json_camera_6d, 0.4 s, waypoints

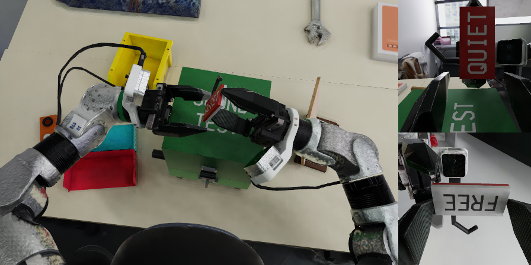R 32 -40 447, -93 -33 -19, 29 -30 -91, 65. L 4 -31 472, 96 8 -28, -19 91 -38, 50. Camera 683, 0 -40 -92
{"right": {"position": [0.032, -0.040, 0.447], "rotation": [-0.245, 0.896, -0.372, 0.288, -0.299, -0.910], "gripper": 0.065}, "left": {"position": [0.004, -0.031, 0.472], "rotation": [-0.229, -0.412, -0.882, -0.185, 0.908, -0.376], "gripper": 0.050}}

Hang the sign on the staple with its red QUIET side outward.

{"right": {"position": [0.032, -0.040, 0.447], "rotation": [-0.245, 0.895, -0.372, 0.290, -0.299, -0.909], "gripper": 0.054}, "left": {"position": [0.006, -0.031, 0.469], "rotation": [-0.233, -0.406, -0.884, -0.189, 0.910, -0.369], "gripper": 0.050}}
